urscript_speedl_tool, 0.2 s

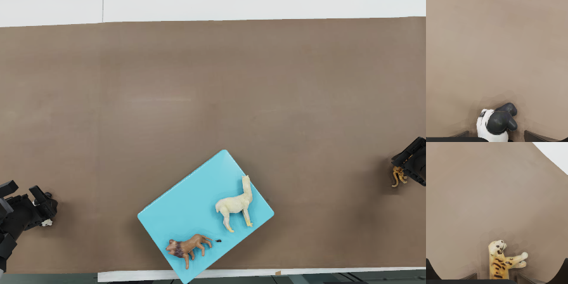R 566 842 50, 30 86 41, 80 0 -60, 55. L -523 845 -83, -20 87 46, 92 0 40, 74. Camera 865, -1 99 14, 100 1 0

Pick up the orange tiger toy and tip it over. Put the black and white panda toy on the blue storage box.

speedl(in_tool([0.001, -0.002, -0.002, -0.04, 0.01, 0.03]), a=5) # right
rq_move(206) # right
speedl(in_tool([-0.001, 0.001, -0.002, 0.00, 0.00, 0.01]), a=5) # left
rq_move(137) # left
